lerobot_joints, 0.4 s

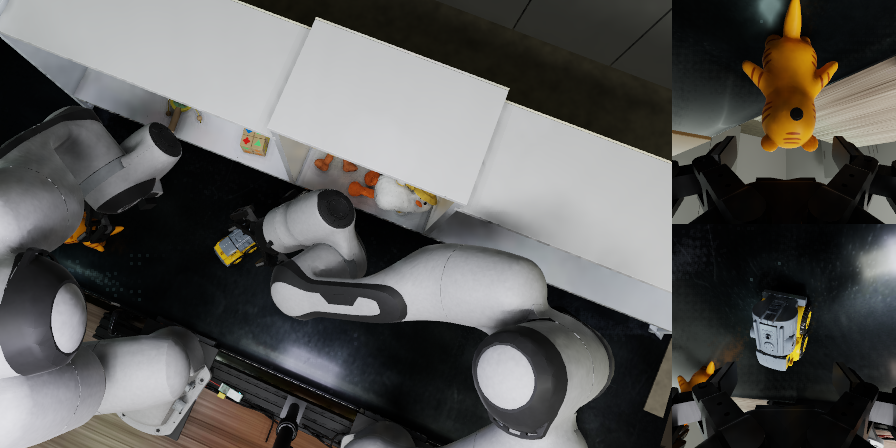R joints -26 50 64 -140 -30 163 35, 286 190 99, -29 50 -82, -45 -82 -34, 85. L joints 30 0 -3 -156 58 117 -19, 195 523 142, -57 56 -61, -70 -71 0, 85. Camera 221 -42 1197, 16 7 -98, 40 -92 0
{"right_j1.pos": -26.5, "right_j2.pos": 49.9, "right_j3.pos": 64.4, "right_j4.pos": -139.8, "right_j5.pos": -29.7, "right_j6.pos": 163.0, "right_j7.pos": 35.1, "right_grip.pos": 100, "left_j1.pos": 29.7, "left_j2.pos": -0.3, "left_j3.pos": -2.9, "left_j4.pos": -156.4, "left_j5.pos": 57.6, "left_j6.pos": 117.1, "left_j7.pos": -19.3, "left_grip.pos": 100}

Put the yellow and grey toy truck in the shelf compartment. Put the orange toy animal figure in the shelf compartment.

{"right_j1.pos": -15.6, "right_j2.pos": 55.5, "right_j3.pos": 54.4, "right_j4.pos": -132.8, "right_j5.pos": -30.6, "right_j6.pos": 167.6, "right_j7.pos": 32.5, "right_grip.pos": 100, "left_j1.pos": 33.3, "left_j2.pos": 7.1, "left_j3.pos": 0.8, "left_j4.pos": -157.0, "left_j5.pos": 67.3, "left_j6.pos": 124.2, "left_j7.pos": -25.7, "left_grip.pos": 100}
